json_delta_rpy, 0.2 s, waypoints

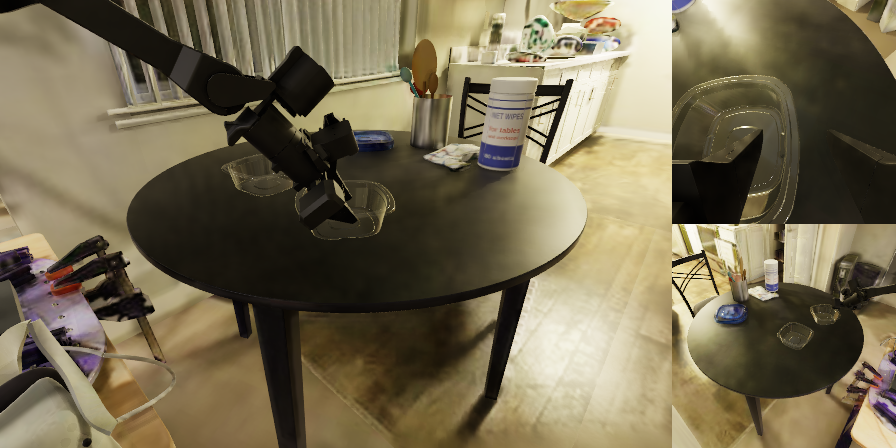R 477 -250 75, 58 -30 -76, -64 -75 -19, 58. Camera 120 -576 295, 63 62 -46, 69 -72 -3

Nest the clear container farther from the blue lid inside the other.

{"arm": {"position": {"x": 1.0, "y": -0.1, "z": -4.2}, "rotation": {"roll": -0.2, "pitch": 0.1, "yaw": -0.4}, "grip": 0.45}}
